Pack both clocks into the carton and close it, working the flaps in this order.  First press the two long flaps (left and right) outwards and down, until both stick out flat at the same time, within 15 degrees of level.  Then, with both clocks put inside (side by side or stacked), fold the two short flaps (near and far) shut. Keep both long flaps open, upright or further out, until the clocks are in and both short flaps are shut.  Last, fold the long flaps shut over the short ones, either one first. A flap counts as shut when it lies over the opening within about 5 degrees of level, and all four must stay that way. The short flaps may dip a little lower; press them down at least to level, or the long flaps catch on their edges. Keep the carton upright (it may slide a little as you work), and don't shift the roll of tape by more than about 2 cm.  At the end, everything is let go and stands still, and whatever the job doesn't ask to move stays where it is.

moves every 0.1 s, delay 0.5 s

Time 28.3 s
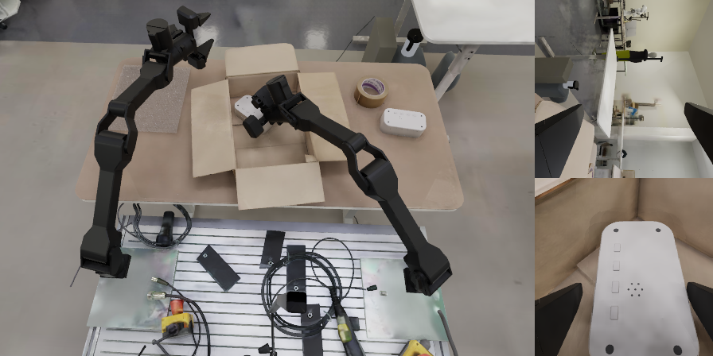C564 R488714413443565550567500575085 L454671463562507578504400506086

R505488497505494495500
R504487497505494495500
R505487497506494495500
R504487497506494495500
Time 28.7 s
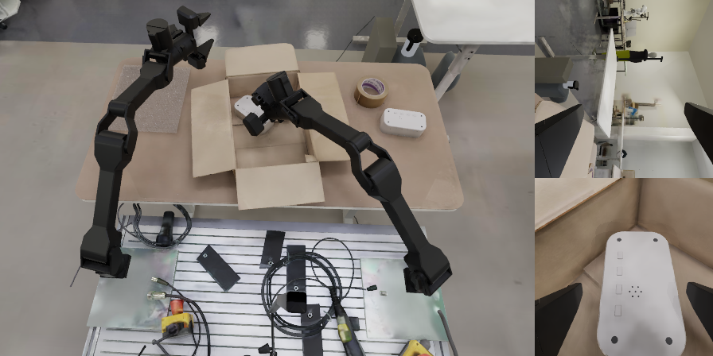C564 R488708412444565551566498575085 L454671463562507578504400506086

R505488497505494495500
R504487497505494496500
R504487497505494496500
R504488497506493495500
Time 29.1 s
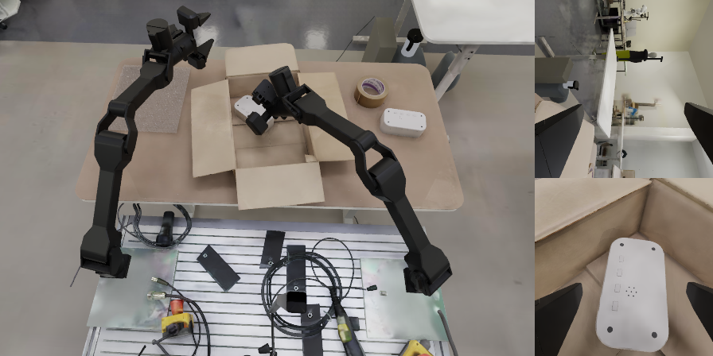C564 R490703411443565550558489580085 L454671463562507578504400506086

R505488498506493495500
R505487498505494495500
R504486498505494496500
R505486498506494495500
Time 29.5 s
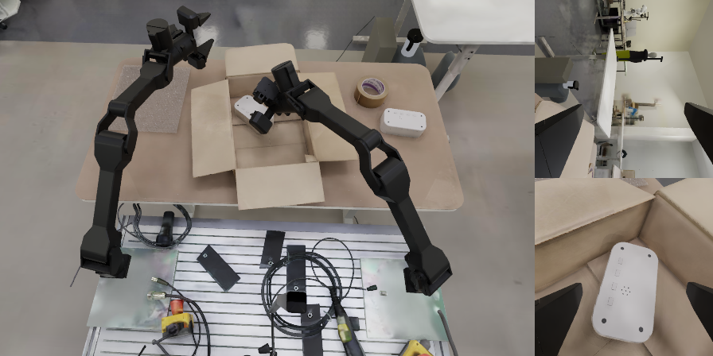C564 R491698410443565550550480584085 L454671463562507578504400506086

R504488497506494495500
R504487497506494495500
R504488497505494495500
R505487497505494495500
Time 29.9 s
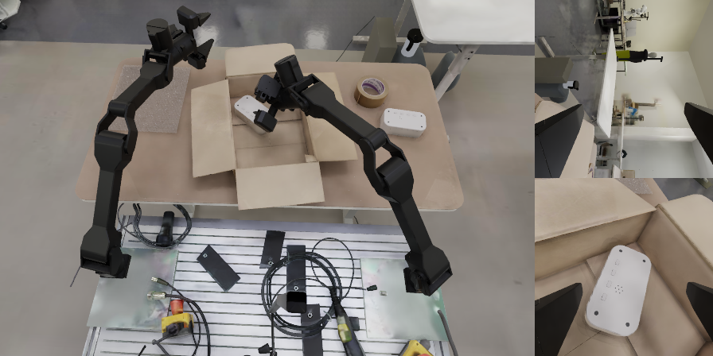C564 R493693409443565549540471587085 L454671463562507578504400506086

R503493499503496497500
R501498500
hold
hold
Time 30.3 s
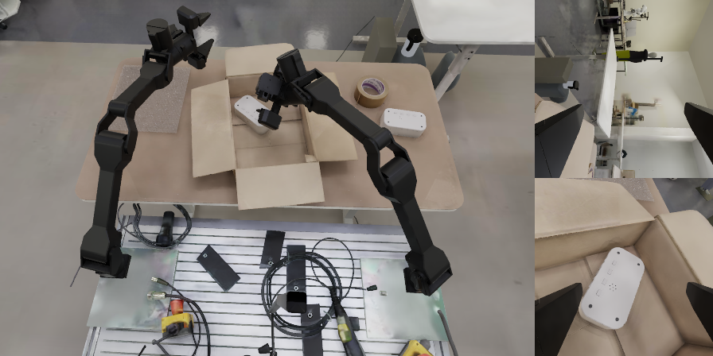C564 R494687408443566549530462587085 L454671463562507578504400506086

hold
R501502501
hold
hold
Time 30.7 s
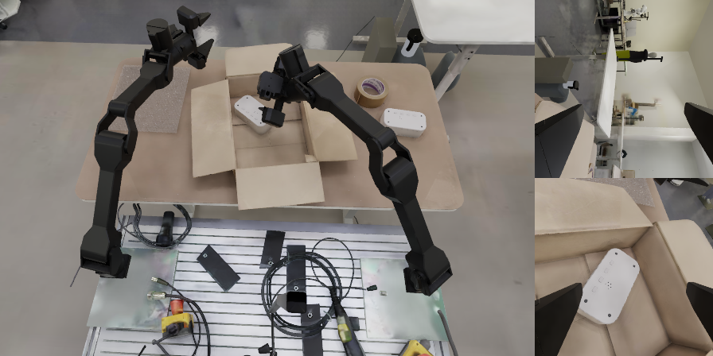C564 R495684407442566548524457587085 L454671463562507578504400506086

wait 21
R505501503
R524505513500501496500
R549509524499501492500
R575511533499502489500
R594513534497502487500
R609515530496502486500
R619513521494501487500
R625512511493501489500
R622509499492501491500
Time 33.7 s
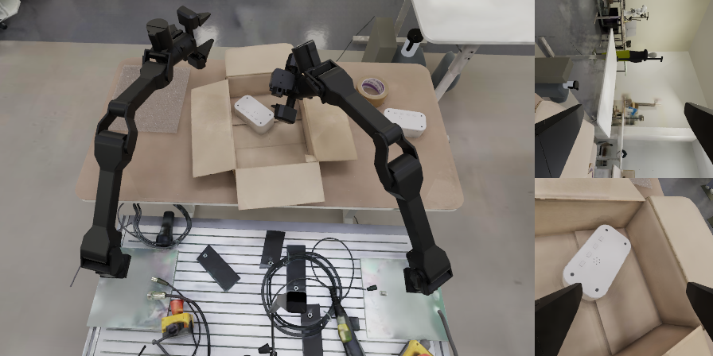C564 R508687413447570548523458588085 L454671463562507578504400506086

R614507488492500494500
R603506479492500496500
R588503475493500498500
R570500475495500500500
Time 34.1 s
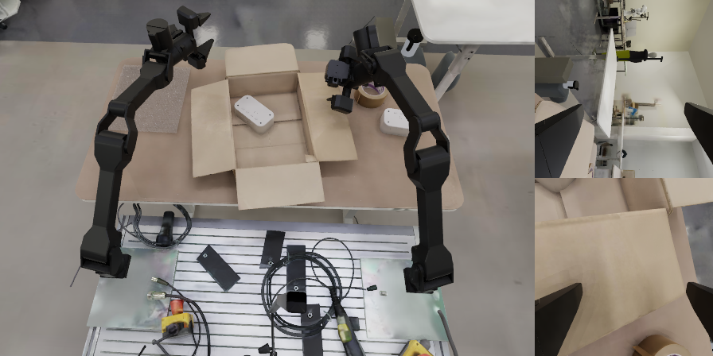C564 R553692422461582542518461591085 L454671463562507578504400506086

R550499479497500501500
R529499486
R510499495
R502499499
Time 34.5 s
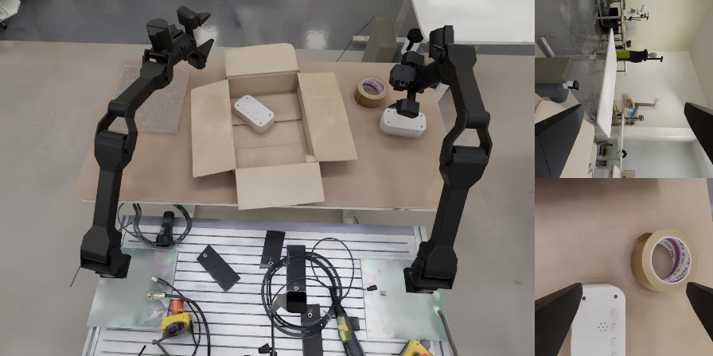C564 R598694414467588533516471594085 L454671463562507578504400506086

hold
hold
hold
hold
